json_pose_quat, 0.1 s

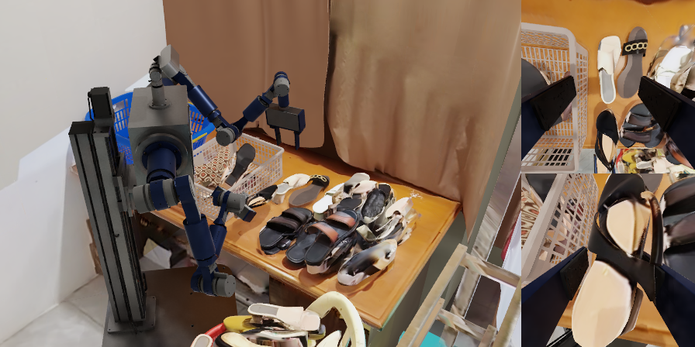R 266 31 107, 35 65 -67, 69 -67 -29, 54. L 477 269 234, 13 7 -99, 77 -64 6, 78. Camera 113 -1492 1312, 12 82 -56, 99 -14 0
{"right": {"position": [0.266, 0.031, 0.107], "rotation": [0.274, -0.863, -0.303, -0.296], "gripper": 0.054}, "left": {"position": [0.477, 0.269, 0.234], "rotation": [0.004, -0.902, -0.426, -0.076], "gripper": 0.078}}

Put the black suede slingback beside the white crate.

{"right": {"position": [0.263, 0.032, 0.098], "rotation": [0.277, -0.862, -0.303, -0.296], "gripper": 0.014}, "left": {"gripper": 0.077}}
